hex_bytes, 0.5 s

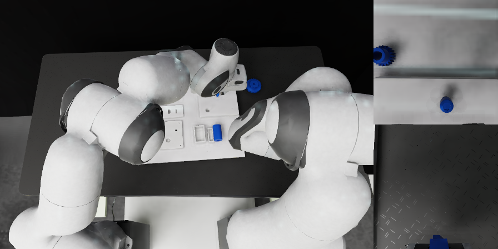R 260 1012 332, -1 100 0, 99 1 14, 11. L 100 988 499, -2 100 -2, 100 2 8, 34. Camera 1057, -1 94 35, 100 1 0

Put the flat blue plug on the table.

801800832800800800FFF8058018AE7FF7FC810908
